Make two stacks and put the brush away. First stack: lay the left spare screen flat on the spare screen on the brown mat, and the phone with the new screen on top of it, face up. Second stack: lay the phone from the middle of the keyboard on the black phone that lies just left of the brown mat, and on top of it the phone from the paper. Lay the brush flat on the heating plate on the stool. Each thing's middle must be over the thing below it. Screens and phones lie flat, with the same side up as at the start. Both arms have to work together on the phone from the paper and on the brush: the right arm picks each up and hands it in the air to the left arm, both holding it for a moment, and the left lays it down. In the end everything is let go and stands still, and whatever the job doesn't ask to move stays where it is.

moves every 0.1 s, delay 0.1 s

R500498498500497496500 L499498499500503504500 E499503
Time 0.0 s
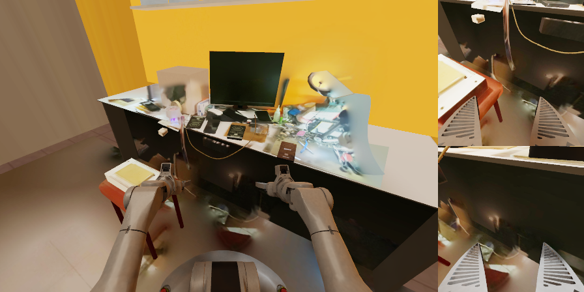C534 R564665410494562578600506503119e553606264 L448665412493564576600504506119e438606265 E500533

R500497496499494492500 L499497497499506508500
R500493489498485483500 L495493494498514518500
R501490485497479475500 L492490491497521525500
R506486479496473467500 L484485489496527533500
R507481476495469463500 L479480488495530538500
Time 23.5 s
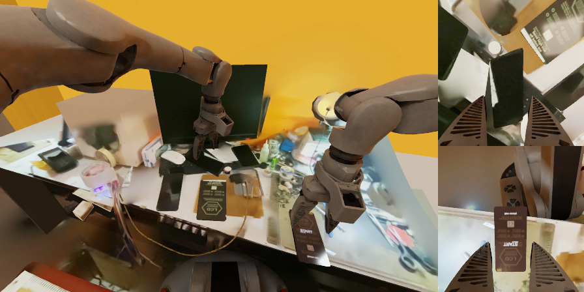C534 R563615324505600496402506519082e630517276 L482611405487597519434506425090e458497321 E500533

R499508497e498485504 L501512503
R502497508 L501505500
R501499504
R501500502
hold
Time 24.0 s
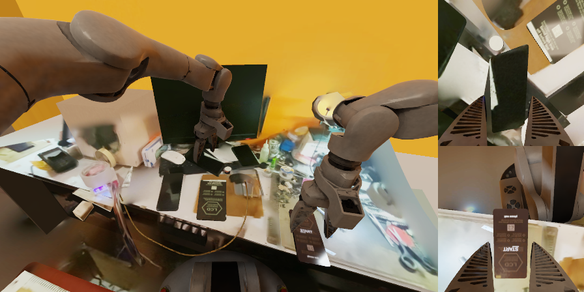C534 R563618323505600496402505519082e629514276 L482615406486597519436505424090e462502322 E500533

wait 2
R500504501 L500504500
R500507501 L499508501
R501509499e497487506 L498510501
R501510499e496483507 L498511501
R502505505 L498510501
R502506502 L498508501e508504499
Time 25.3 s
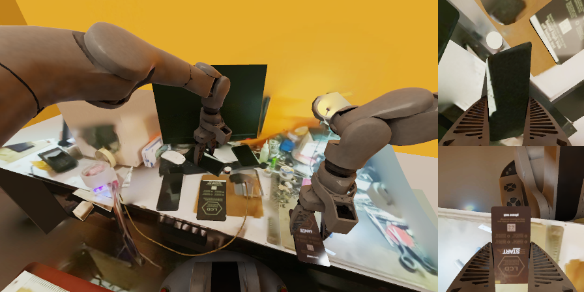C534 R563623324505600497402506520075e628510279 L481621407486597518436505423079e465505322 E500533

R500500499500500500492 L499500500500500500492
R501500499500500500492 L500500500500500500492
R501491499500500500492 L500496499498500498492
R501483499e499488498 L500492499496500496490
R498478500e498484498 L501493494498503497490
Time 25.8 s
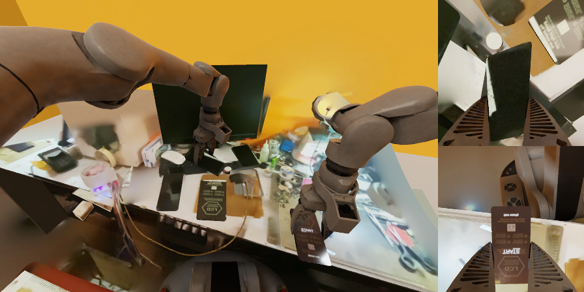C534 R563621323506600497402506520074e628510278 L481620407488598517436505423079e464504322 E500533

R498475503 L503498487499507499490
R499477501 L503491486501507501490
R499480500 L501485489503506502490
R499489500e498487500 L500477490504503503490
R499496500e497488502 L500472489504501503490e502464485
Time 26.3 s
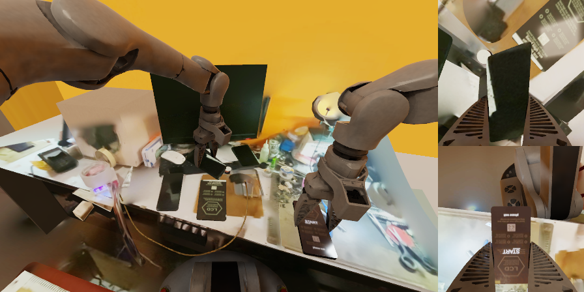C534 R563611323505600497402506520074e628504276 L484617399490598517429505430079e459496320 E500533

R499497501 L503475486503500502490e504467484
R498498501 L506477484
L504487491
L501493499
L501497501
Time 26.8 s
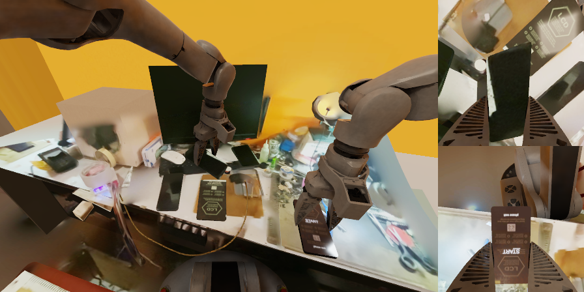C534 R563610324506600497402506520074e628502276 L485609393488597519428505431079e459484315 E500533

L501498501
L501498502
L501498502
L501498501
hold
hold
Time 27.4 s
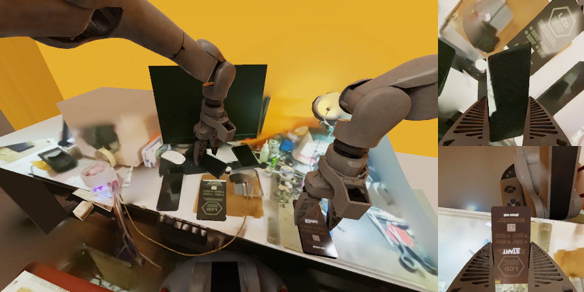C534 R563610323505600497402506520074e628501276 L485608393488597520428505430079e458483315 E500533

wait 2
L493502492500505500490
L485503484500510500490
L469504471499518500490
L462505461499524500490
L458505453499527500490
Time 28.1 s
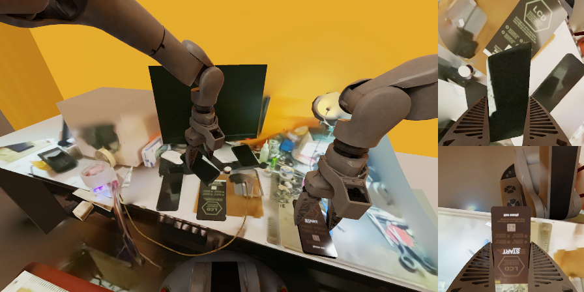C534 R563610323505600497402506520074e628501276 L477611385492597521417505445079e449477311 E500533

L458504451499529499490
L460504452499527499490e447483474
L464503455499525499490e447490474
R494500512500499500490 L475510467499518499490
R487500524 L485516478499511499490
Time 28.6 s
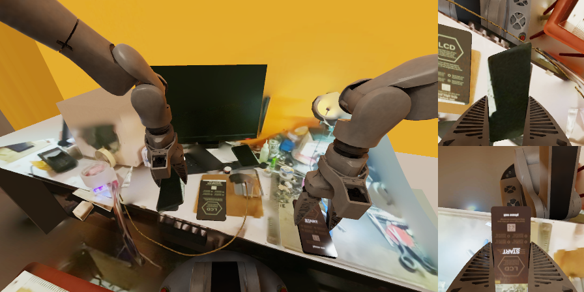C534 R562610325505600497402505520074e626501278 L457615363502598522401505488079e426468300 E500533

R482504537499498499490 L492517489499506500490
R477505548499497499490 L497516494e487514506
R475506552499496498490 L498513497e486515506
R474506552499496498490 L497512497
R471506552499496499490 L498507499500500500515
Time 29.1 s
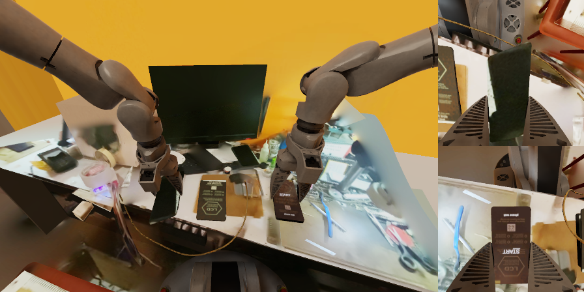C534 R550609348505600498401505515074e612496299 L455621359505598521400506496079e419472300 E500533

R470506552499496499490 L498503500500500500515
R462506546499496499490 L498501500500500501511
R456505541499496499490 L498501499e492506501
R448505524500496498490 L498487497e487500492
R442505510500496498490 L498476492
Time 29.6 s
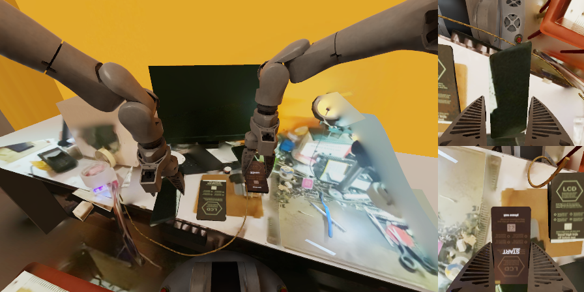C534 R529609373504600498401505509074e589502318 L455621359504598521400505495092e417473300 E500533

R443503488500496499490 L500469494
R448503471500497499490 L500470495
R453501461501497499490 L488479494
R456499461501496498490 L477487493e473504480
R468506471501497499490 L463488491e461511473
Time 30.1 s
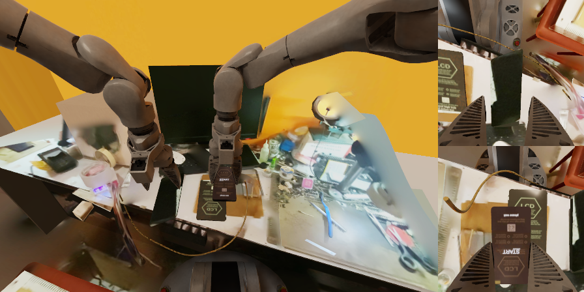C534 R501610362505600498400505503074e572502323 L452610356504598521400505495092e412469291 E500533

R481515482 L456487488
R492517493 L466488492
R499516498e492501501 L477489497e472516478
R503512501e495500500 L486494500e477519487
R502507502 L496498500
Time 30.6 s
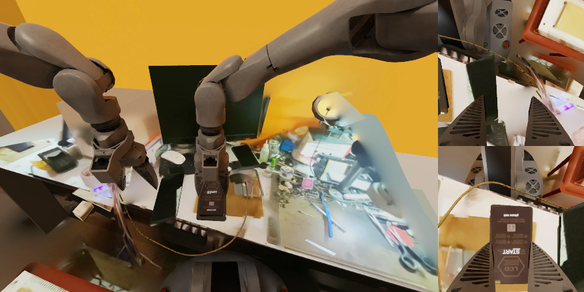C534 R493617354505600499400505501074e566501323 L436605351504598521400505495092e397473280 E500533

R502504503501500499515 L497500500
R504503503501500499515 L496500500e496505499
R504502503501500499511 L496500501
R504502503 L497500500
R504501503 L497500501
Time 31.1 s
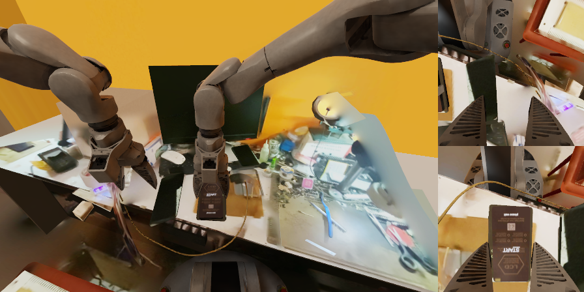C534 R492618354505600499400505501087e565502323 L436605351505598521400506495092e394477279 E500533

R504501503
R503501502
R502501501
hold
hold
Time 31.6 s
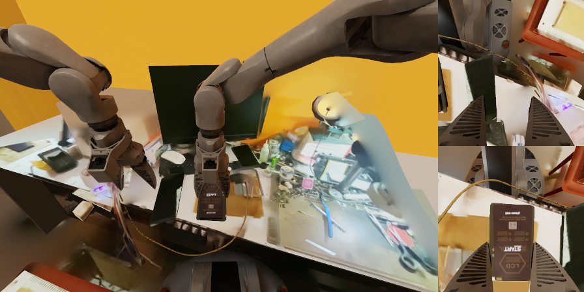C534 R493618355506600500400506501087e566501323 L435605351504598521400505495092e394477279 E500533

hold
R503487502
R505474505
R518475523504497501500
R529482541507494502500
R538490549508492502500
R539493551508492503500
